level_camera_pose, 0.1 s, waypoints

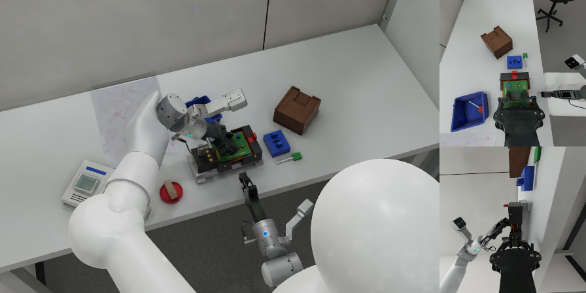R 61 1061 572, -32 0 95, 0 100 0, 11. L 27 1022 665, 60 77 22, 34 0 -94, 39. Camera 1119, 0 84 54, 100 0 0
R515765393468500595500600500011 L507756416560577522534500406039

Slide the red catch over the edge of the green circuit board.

R515765393467500594500600500011 L512748417560577523535500406040
